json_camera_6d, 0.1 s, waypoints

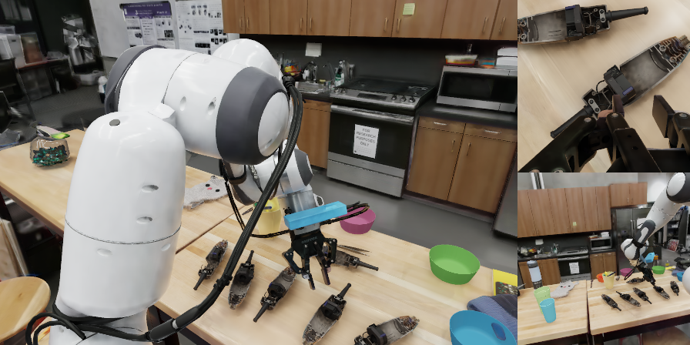R 143 258 816, 26 96 -11, -95 24 -19, 34. Camera 676, -4 -90 -43
{"arm": {"position": [0.143, 0.258, 0.816], "rotation": [0.159, -0.159, -0.975, -0.952, 0.237, -0.193], "gripper": 0.034}}

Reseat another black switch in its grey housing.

{"arm": {"position": [0.104, 0.248, 0.834], "rotation": [0.126, -0.098, -0.987, -0.960, 0.237, -0.146], "gripper": 0.034}}
